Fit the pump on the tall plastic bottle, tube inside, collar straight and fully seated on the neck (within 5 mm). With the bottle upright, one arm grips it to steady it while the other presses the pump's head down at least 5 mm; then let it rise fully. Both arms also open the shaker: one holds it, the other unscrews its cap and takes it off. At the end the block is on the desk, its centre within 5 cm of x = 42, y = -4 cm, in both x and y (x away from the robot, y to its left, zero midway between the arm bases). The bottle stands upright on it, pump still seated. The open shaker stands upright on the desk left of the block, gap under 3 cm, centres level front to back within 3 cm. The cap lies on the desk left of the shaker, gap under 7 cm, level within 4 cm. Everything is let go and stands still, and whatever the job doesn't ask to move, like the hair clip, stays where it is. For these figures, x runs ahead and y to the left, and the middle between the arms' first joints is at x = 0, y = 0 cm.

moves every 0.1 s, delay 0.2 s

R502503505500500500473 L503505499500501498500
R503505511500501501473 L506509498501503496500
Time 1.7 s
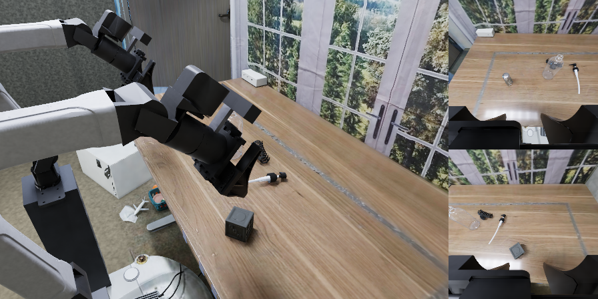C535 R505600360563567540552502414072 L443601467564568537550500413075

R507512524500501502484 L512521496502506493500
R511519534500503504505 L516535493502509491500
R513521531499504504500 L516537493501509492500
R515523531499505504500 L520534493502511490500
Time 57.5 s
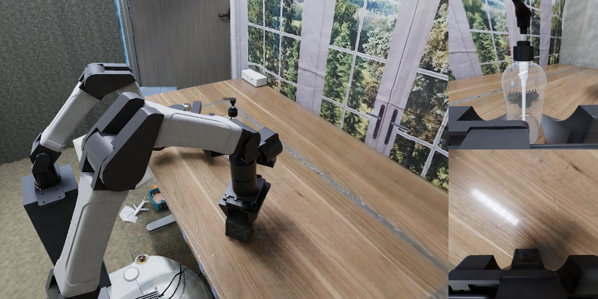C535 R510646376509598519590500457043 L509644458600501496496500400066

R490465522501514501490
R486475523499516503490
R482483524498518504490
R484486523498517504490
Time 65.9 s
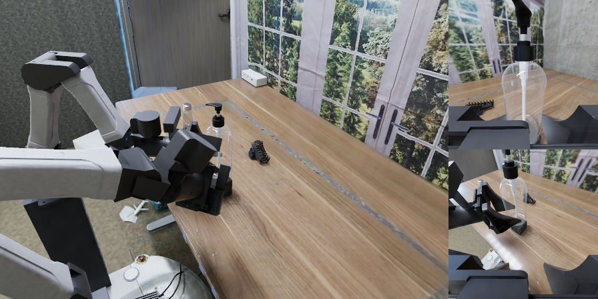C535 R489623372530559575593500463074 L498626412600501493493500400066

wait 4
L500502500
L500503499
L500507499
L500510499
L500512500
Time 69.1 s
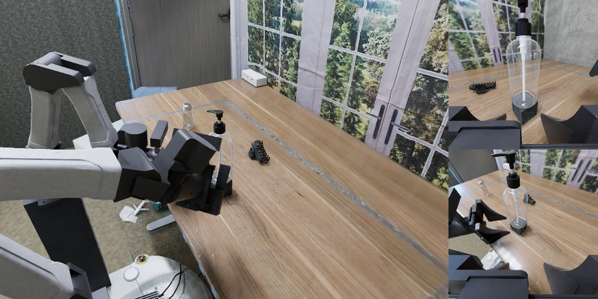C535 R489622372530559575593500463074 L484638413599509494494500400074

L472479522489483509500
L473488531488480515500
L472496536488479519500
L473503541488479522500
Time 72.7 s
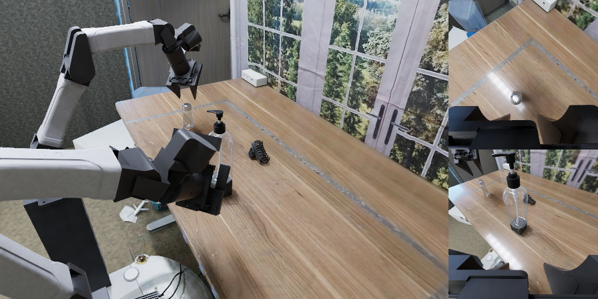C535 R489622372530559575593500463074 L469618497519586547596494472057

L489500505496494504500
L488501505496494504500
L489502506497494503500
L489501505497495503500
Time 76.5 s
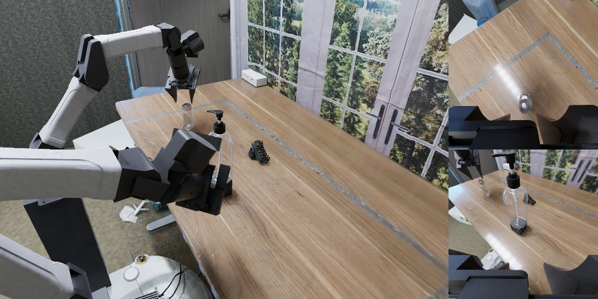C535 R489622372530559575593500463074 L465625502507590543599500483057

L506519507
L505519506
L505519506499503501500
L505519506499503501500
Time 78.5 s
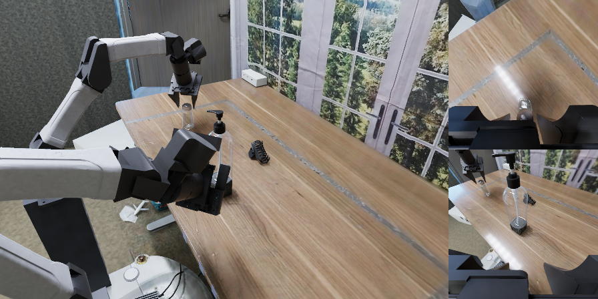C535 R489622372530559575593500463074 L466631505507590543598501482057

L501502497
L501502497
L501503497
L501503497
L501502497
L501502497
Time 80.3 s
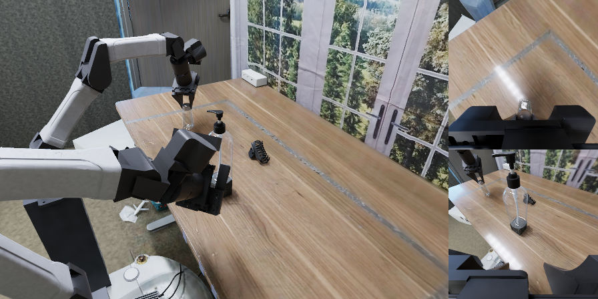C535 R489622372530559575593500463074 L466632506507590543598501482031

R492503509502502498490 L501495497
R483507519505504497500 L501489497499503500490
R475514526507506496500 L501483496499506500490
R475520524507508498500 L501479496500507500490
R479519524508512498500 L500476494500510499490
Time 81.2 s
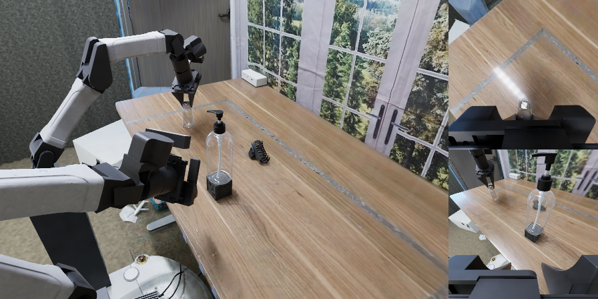C535 R475627386533549580593498463065 L467630505510591541596502471031

R493512520510516496500 L500464488502514497490
R482520526509515496500 L500460486502517496490
R478523527509514497500 L500457483503517495490
R484519525511516495500 L500455480503518495490
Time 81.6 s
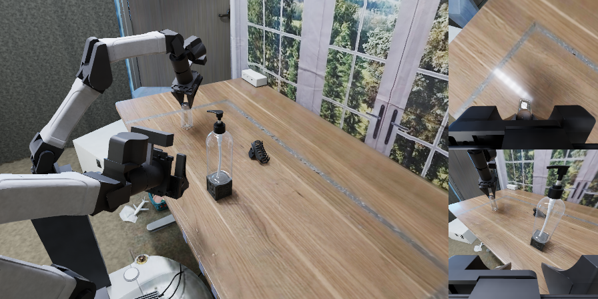C535 R469627395542539582590496456065 L466630503513592538592503460031

R487514525514517494500 L500456478503518495490
R494508516512515496500 L502462482503514495490
R494506516513515496500 L501467479502515496490
R492504519514515495500 L501469477502517496490
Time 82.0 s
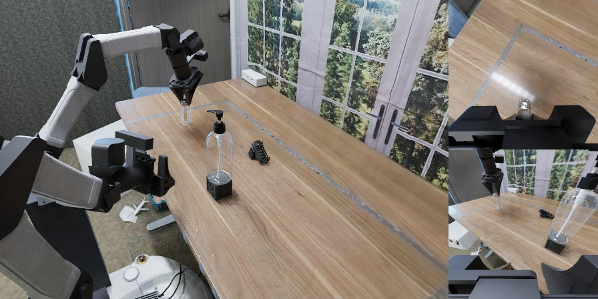C535 R459635406548532582587494451065 L466624500520592535584502446031

R488509524513514495500 L500468475502518496490
R484506531515513495500 L502465473503519494490
R489496536519514494500 L504462473504520493490
R493493532519514495500 L505463476504518493490
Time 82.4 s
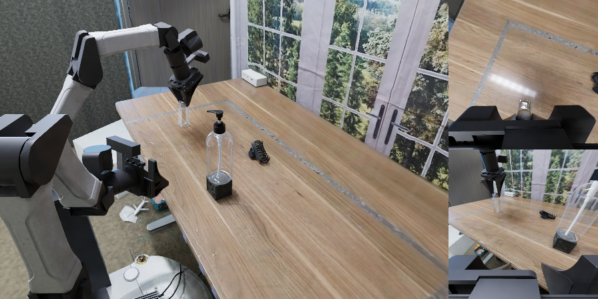C535 R454640413556524579582492444065 L465623494523593529575502434031

R499494531517513495500 L506464473504521492490
R506496531515512494500 L505467469504523493490
R510498524511510495500 L503470464503525493490
R510501514506507496500 L505469462503526493490
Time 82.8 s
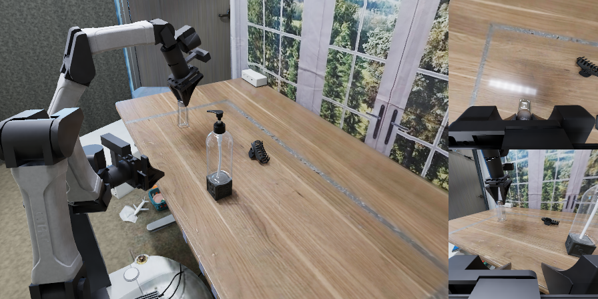C535 R451641426564509576576498435065 L466620487528593524562501422031

R509501502503505497500 L506471462503527492490
R506503498501504498500 L506473463504527492490
R505507495499503499500 L504476462503527492490
R505509494498503499500 L504477462503527492490
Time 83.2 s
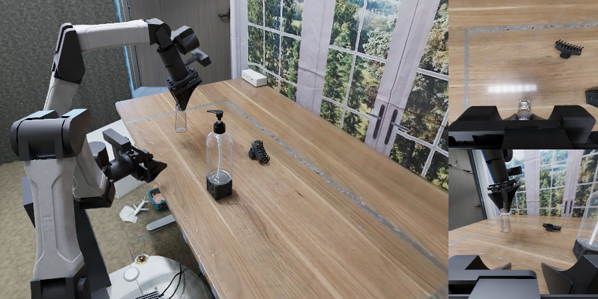C535 R452639433567500574574502433065 L466618476533593515541500409031

R505510494498503499500 L505479462503528492490
R504510494498503499500 L505481463503528491490
R504510494498503499500 L505484464502528491490
R504511494497503499500 L504486465502528491490
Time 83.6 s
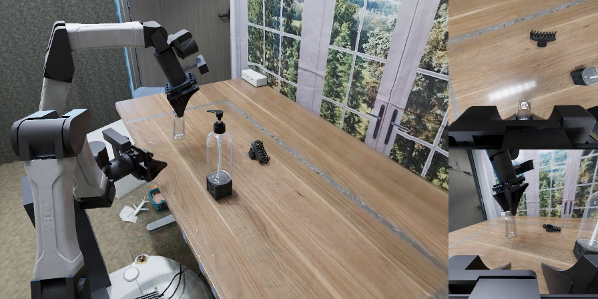C535 R452638433568499574574502433065 L465618465536593505515499401031

R504511494497503499500 L505487467502528491490
R504511494497503499500 L505489469502528491490
R504511494497503499500 L506491471502528491490
R504511494497503499500 L505493473502528491490
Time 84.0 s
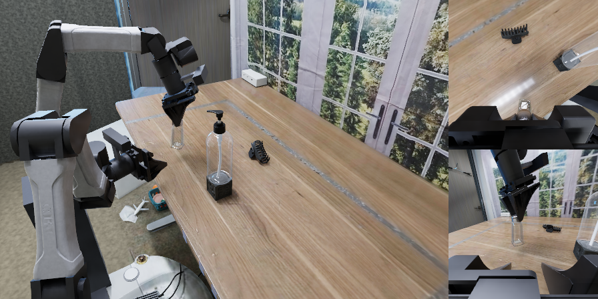C535 R452638433568499574574503433065 L465621455537593493488497401031

R504511494497503499500 L505488481502521491490
R504510494497503499500 L505488484502520491490
R503507496 L505488487502519491490
R502503497 L504490487501518492490
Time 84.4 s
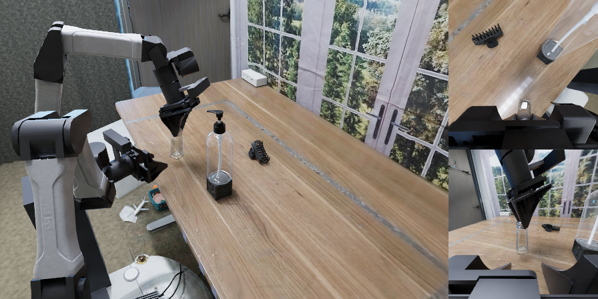C535 R452640433569500573573501431065 L465625448534592483464496407031

R501502498 L503492488501516493490
R500502498 L504491490501513493490
R500502498 L503493491501512493490
R500502499 L503494491501511494490
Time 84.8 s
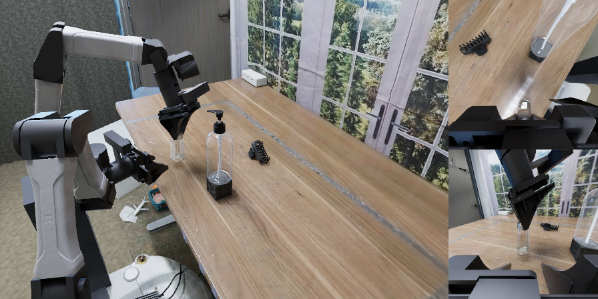C535 R453640432570500572572500430065 L465627446533592478450497413031

R500502499 L504492492501509494490
R500502499 L505491492501508494490
R500502499 L505493493501507494490
R500502499 L504493494500505495490
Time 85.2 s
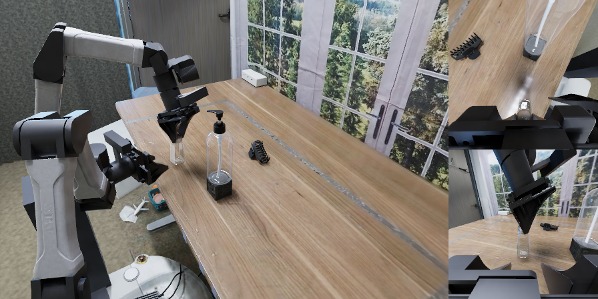C535 R453640432570500572572500430065 L465629445532591475443497418031

R500502499 L504491494500503495490
L504489495500502495490
L504489495501502496490
L503489495501502496490
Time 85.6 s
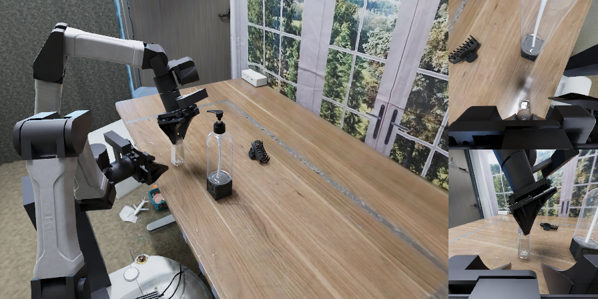C535 R453641432570500572572500430065 L465630444532591474440498420031

L503489496501501496490
L503489496501501496490
L503489496501501496490
L503489496500501496490
L503489496500501496490
L503489496500501496490
L503489496501501496490
L503489496501501496490
L503489496501501496490
L503490496501501496490
L502490497501501496490
L502490498501500497490
L501489498500500497490
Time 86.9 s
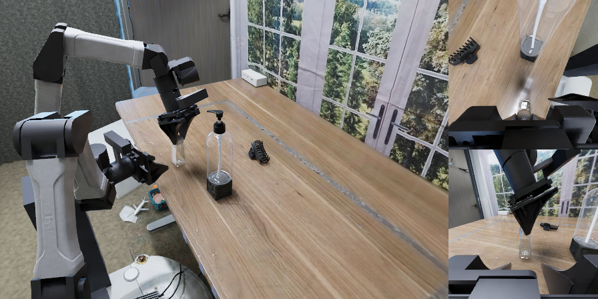C535 R453641432570500572572500430065 L466630444532591473439498421031

L501489498501500497490
L501489499501500497490
L501489498501500497490
L501489499501500497490
L501489499501500497490
L501489499501500497490
L501489499501500497490
R503500503 L501489498501500497490
R507500506 L501489499501500497490
R515500514 L501491499
R520498522 L501494500
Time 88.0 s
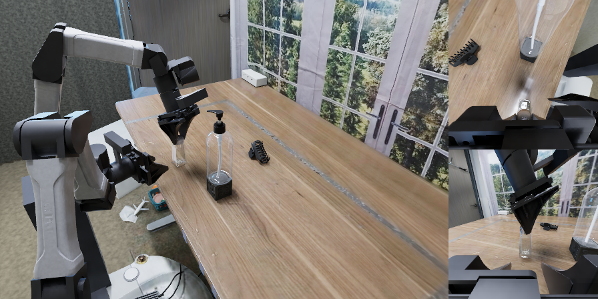C535 R453641432570501572572500430065 L466629443533591473439499421031

R515496523 L501496500
R510496525501496500500 L501496500
R506498524500494500500 L501496500
R505500525499494500500 L501496500
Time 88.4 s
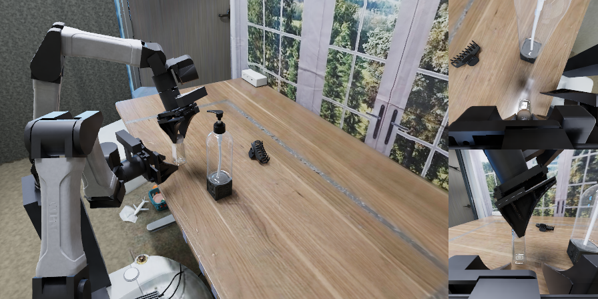C535 R461641434574500568568501426065 L466629443534590474439500421031

R505500522499495500500 L501496500
R503499520499495500500 L501496500
R501499519499495500500 L501496500
R502499518499495500500 L501496500
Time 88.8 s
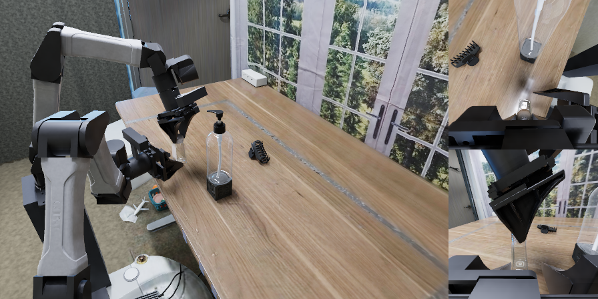C535 R464642438573499568568501427065 L466628443534590474439500421031

R503499518499496500500 L501498500
R502499516499496500500
R501499516499496500500
R500499516499495500500
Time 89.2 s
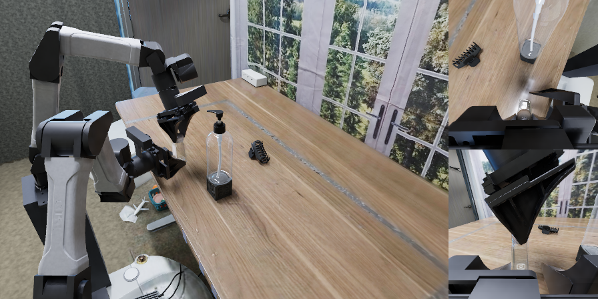C535 R466642440573500569569501427065 L466628443534590474438501421031

R499498515499496500500
R498498513499496500500
R497498512499496500500
R497498512499496500500
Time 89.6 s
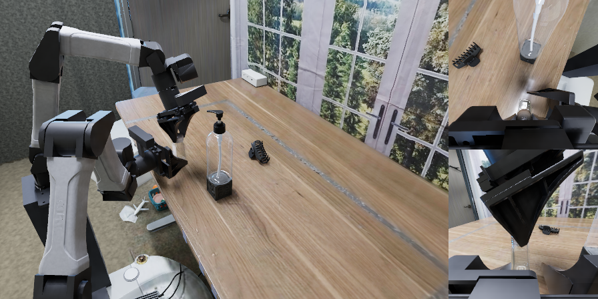C535 R467642441573500569569501427065 L466628443534590474438501421031

R497498511499496500500
R497498512499496500500
R497497512500496500500
R497497511500496500500
R497497511500496500500
R497497511500496500500
R497497511500496500500
R497497511500496500500
R498497510500497500500
R499499506
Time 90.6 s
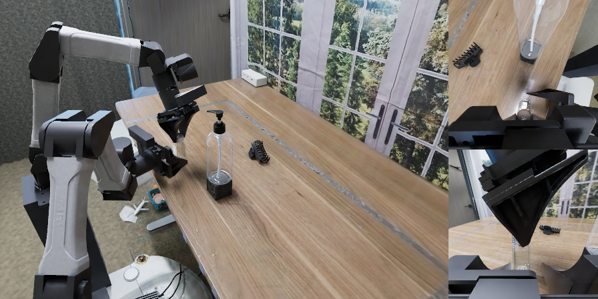C535 R466642442572500570570501428065 L466628443535590474438501421031

R499501503
R500502501
R500502501
hold
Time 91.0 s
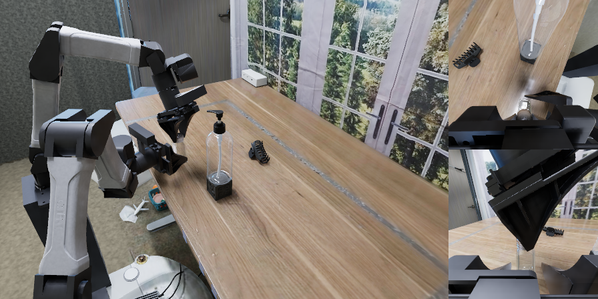C535 R466641444570500571571501430065 L466628443535590474438501421031

hold
hold
hold
hold
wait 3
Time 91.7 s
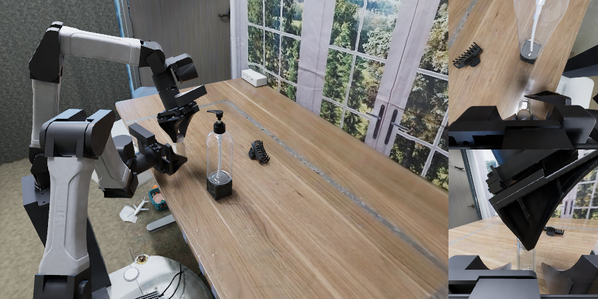C535 R466642444570500571571500430065 L466628443535590474439501421031

R500499499
R500498499
R500498499501500500460
R500498499501500500460
R500498499501500500467
R500498499501500500483
R500498499501500500484
